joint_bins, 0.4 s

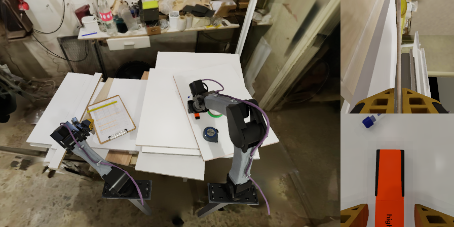R joints 22 110 71 -25 8 11, 419 -81 44, 46 4 -89, 15 -99 3, 40. L joints 56 176 108 31 86 -53, 414 549 -127, 86 -51 -4, 4 -2 100, 3. Camera -162 37 849, 56 2 -83, 4 -100 0

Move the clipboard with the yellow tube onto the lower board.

128 119 141 103 127 129 114 128 135 134 128 128 128 0
